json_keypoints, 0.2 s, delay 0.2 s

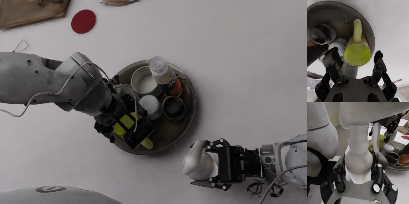R 208 -112 125, -8 100 -6, 100 8 0, 74. L 308 68 91, -12 -13 -98, -75 66 0, 96. Camera 130 -225 859, 29 27 -92, 8 -96 -26
{"right": {"points": [217.5, -231.5, 131.7, 161.6, -115.6, 124.8, 254.9, -108.4, 124.8]}, "left": {"points": [322.4, 84.3, 209.5, 264.4, 106.7, 91.5, 351.6, 29.6, 91.4]}}

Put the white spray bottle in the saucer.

{"right": {"points": [224.1, -224.9, 162.1, 180.0, -108.0, 156.0, 250.3, -102.8, 155.9]}, "left": {"points": [303.5, 95.0, 256.9, 245.0, 115.9, 138.5, 334.5, 39.4, 139.3]}}
